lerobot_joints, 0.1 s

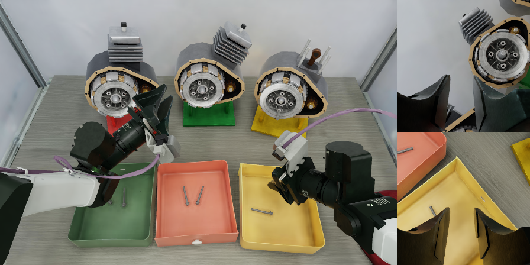R joints 12 69 36 -4 -23 -27, 318 -183 118, 64 53 -56, 71 -68 17, 32. L joints -21 105 46 74 30 66, 450 79 247, 61 -76 23, -9 -35 -93, 31. Camera 4 0 709, 60 1 -80, 2 -100 0
{"right_j1.pos": 11.9, "right_j2.pos": 69.4, "right_j3.pos": 36.3, "right_j4.pos": -3.6, "right_j5.pos": -22.8, "right_j6.pos": -27.2, "right_grip.pos": 34, "left_j1.pos": -21.1, "left_j2.pos": 104.9, "left_j3.pos": 46.1, "left_j4.pos": 73.8, "left_j5.pos": 29.8, "left_j6.pos": 66.1, "left_grip.pos": 34}

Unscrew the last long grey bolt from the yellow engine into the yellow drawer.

{"right_j1.pos": 18.3, "right_j2.pos": 71.0, "right_j3.pos": 35.1, "right_j4.pos": 8.8, "right_j5.pos": -3.2, "right_j6.pos": -16.5, "right_grip.pos": 34, "left_j1.pos": -21.1, "left_j2.pos": 104.9, "left_j3.pos": 46.1, "left_j4.pos": 73.8, "left_j5.pos": 29.8, "left_j6.pos": 66.1, "left_grip.pos": 34}
